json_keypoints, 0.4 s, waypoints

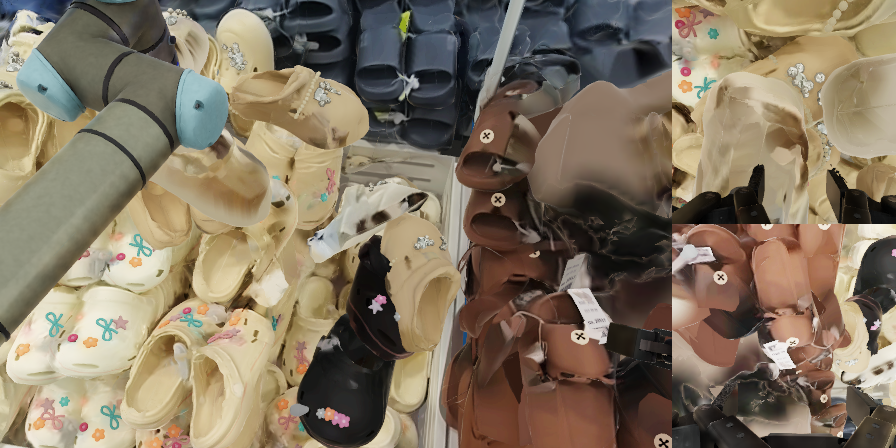R 373 -366 1354, 46 2 -89, 2 100 3, 88. L 659 302 1239, 17 6 -98, 97 16 18, 53. Camera 94 -72 1952, 51 10 -85, 20 -98 0
{"right": {"points": [317.8, -367.8, 1460.6, 371.8, -419.6, 1352.5, 373.8, -312.1, 1355.4]}, "left": {"points": [637.8, 294.0, 1357.0, 694.2, 307.5, 1245.7, 623.1, 295.7, 1232.4]}}

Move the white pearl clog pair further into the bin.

{"left": {"points": [625.6, 238.2, 1406.3, 683.6, 239.3, 1295.1, 614.0, 258.0, 1283.0]}}
